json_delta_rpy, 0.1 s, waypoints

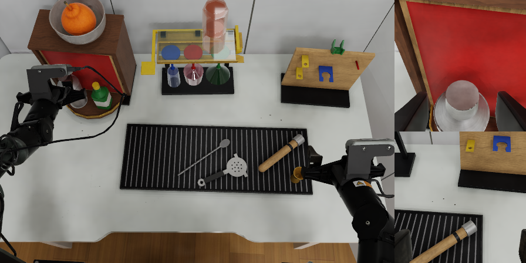R 268 -329 257, 81 4 -58, 4 -100 -1, 80. L 487 325 185, 87 5 -48, 6 -100 0, 50. Camera -2 -38 1001, 39 0 -92, 0 -100 0

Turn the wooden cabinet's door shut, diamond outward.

{"right": {"position": {"x": 0.5, "y": 0.3, "z": 0.6}, "rotation": {"roll": 0.1, "pitch": 0.0, "yaw": -0.5}}, "left": {"position": {"x": 0.1, "y": -50.0, "z": 20.0}, "rotation": {"roll": 0.8, "pitch": -6.1, "yaw": -3.4}, "grip": 0.51}}
